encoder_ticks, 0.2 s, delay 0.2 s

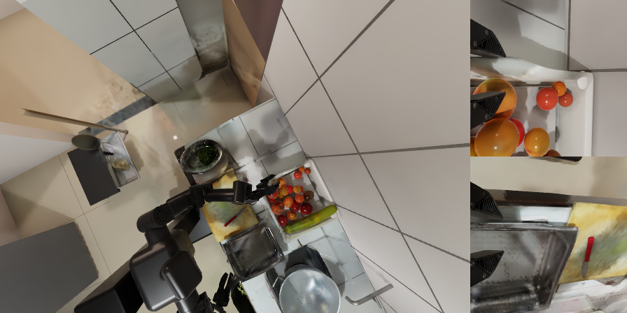R joints 9 -131 83 -145 15 -4 -46, 118 -320 116, 56 42 -72, 79 0 61, 42. L joints -33 0 -19 -89 34 58 42, 662 85 101, 79 5 -61, 4 -100 -2, 46. Camera 458 278 1339, 2 5 -100, 90 -44 0
2153,552,2995,399,2217,2006,1519,42,1667,2050,1831,1031,2439,2705,2521,46

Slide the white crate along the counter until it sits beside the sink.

2153,552,2995,399,2217,2006,1519,42,1584,2043,1676,1149,2601,2582,2634,43
